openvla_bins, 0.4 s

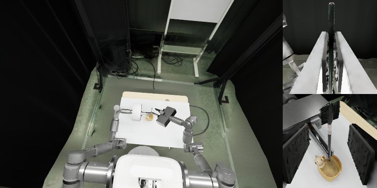R 120 155 1099, -64 -20 74, 64 -67 37, 38. L 84 189 1208, 100 7 -3, 8 -87 48, 4. Camera 1320, 1 -48 -88

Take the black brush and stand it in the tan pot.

107 126 156 143 113 137 98 128 128 128 128 128 128 0
